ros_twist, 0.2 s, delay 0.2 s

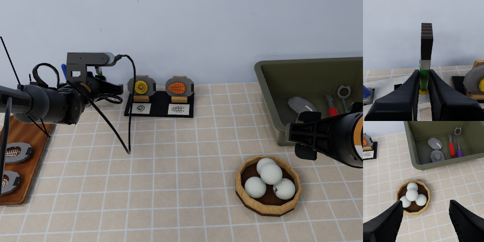R 270 -167 219, 64 -11 -76, -17 -99 -1, 65. L 598 232 69, 90 -7 -44, -8 -100 1, 11. Camera 10 27 525, 70 1 -71, -1 -100 -2

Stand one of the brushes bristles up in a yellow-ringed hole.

right_twist: {linear: {x: 0.000, y: 0.000, z: 0.000}, angular: {x: 0.00, y: 0.00, z: 0.00}}
right_gripper: {position: 0.066}
left_twist: {linear: {x: 0.000, y: 0.000, z: -0.003}, angular: {x: 0.00, y: 0.00, z: 0.00}}
left_gripper: {position: 0.000}
